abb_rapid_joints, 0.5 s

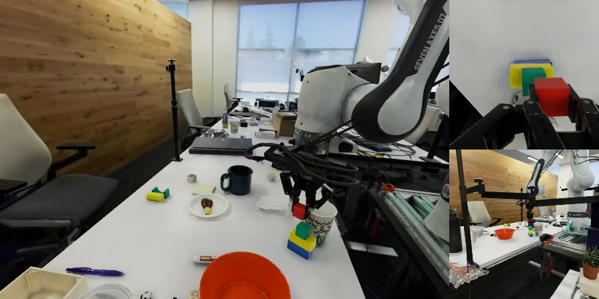R joints 44 3 -33 -159 5 163 130, 381 67 132, 1 0 -100, 85 -53 1, 30. Camera 446 580 460, 25 -91 -33, -96 -27 1
MoveAbsJ [43.8,3.3,-32.6,-159.2,4.5,163.5,129.8], vmax, fine, tool0;
g_MoveTo 29.8;

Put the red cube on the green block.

MoveAbsJ [43.4,6.6,-29.9,-159.8,11.4,165.8,123.8], vmax, fine, tool0;
g_MoveTo 0.0;
